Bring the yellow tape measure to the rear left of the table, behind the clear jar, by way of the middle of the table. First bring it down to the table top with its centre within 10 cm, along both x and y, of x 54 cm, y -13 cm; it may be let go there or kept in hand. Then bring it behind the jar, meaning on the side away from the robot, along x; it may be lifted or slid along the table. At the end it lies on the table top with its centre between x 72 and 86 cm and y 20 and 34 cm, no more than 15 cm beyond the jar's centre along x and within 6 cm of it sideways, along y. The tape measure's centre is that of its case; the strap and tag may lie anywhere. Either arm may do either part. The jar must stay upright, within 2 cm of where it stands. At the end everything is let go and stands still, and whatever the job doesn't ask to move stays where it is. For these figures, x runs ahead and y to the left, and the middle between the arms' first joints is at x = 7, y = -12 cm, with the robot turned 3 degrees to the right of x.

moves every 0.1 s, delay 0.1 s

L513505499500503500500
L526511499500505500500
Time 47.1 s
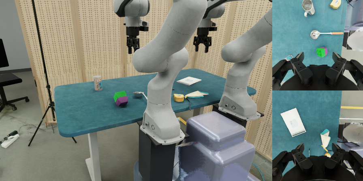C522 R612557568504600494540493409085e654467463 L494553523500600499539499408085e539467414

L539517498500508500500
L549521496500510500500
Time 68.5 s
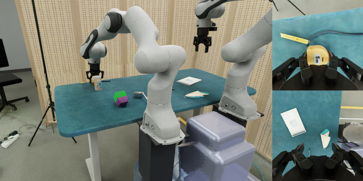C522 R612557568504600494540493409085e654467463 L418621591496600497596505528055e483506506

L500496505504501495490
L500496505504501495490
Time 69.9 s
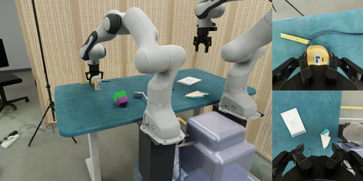C522 R612557568504600494540493409085e654467463 L417623591499600499596502527055e482507506

L502500502
L502500501
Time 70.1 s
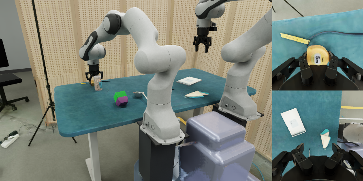C522 R612557568504600494540493409085e654467463 L417623592499600500596501527055e482507506

L502500501
L502500501
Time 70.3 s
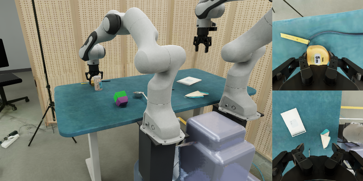C522 R612557568504600494540493409085e654467463 L417623592500600500596500526055e482508506

L502500501500500500530
L502499500500500500530
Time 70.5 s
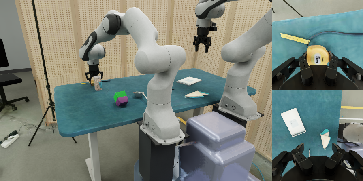C522 R612557568504600494540493409085e654467463 L417623592500600500596500526055e482508506

L502498500500500500530
L500495500500500500522
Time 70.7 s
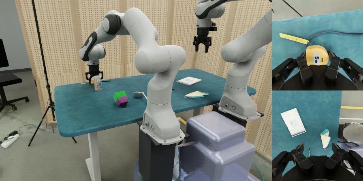C522 R612557568504600494540493409085e654467463 L418624592501600500596499526067e482508506

L498480500500500501513
L496467499
